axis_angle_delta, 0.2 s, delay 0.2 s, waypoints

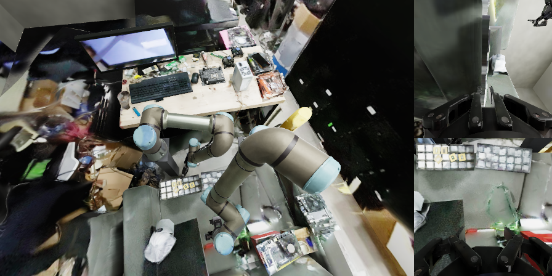R -477 -69 -59, 0 -1 -100, 16 -99 1, 88. L -134 174 -312, -93 38 0, 0 -1 100, 20. Camera -338 11 971, 39 -3 -92, -3 -100 2

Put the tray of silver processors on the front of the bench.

right position: 0.1 0.0 0.1; rotation: 0.10 0.92 0.37 0.1
left position: 1.0 0.0 -0.5; rotation: 0.90 0.39 -0.19 0.1; gripper: 3.1
